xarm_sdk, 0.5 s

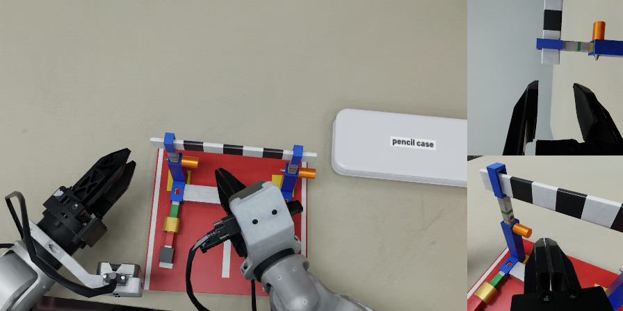R 286 29 96, 73 65 -22, 66 -75 1, 0. L 266 135 129, 90 -44 -3, -2 2 -100, 35. Camera 99 -29 689, 34 8 -94, 23 -97 0
right.set_servo_cartesian([286.1, 28.7, 96.3, 178.4, -77.3, 43.3])
right.set_gripper_position(0)
left.set_servo_cartesian([266.2, 135.0, 128.8, -91.7, 0.4, -116.1])
left.set_gripper_position(357)

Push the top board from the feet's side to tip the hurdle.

right.set_servo_cartesian([281.6, 20.9, 125.4, 182.4, -77.4, 39.4])
left.set_servo_cartesian([237.3, 148.5, 139.0, -90.5, -0.1, -116.8])
left.set_gripper_position(359)
